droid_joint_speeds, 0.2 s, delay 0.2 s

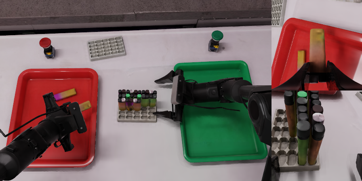R joints 3 125 -59 -93 -56 27, 373 -90 27, 19 83 -52, 98 -14 12, 100. L joints -23 84 -31 34 -1 21, 311 167 92, 62 -23 -75, -78 -27 -57, 22. Camera -2 0 871, 43 -2 -90, -6 -100 0

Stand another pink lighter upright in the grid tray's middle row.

[0.00, 0.01, 0.00, 0.00, 0.00, -0.01, 0.00, -0.31, 0.03, -0.22, 0.04, 0.28, 0.48, 0.89]
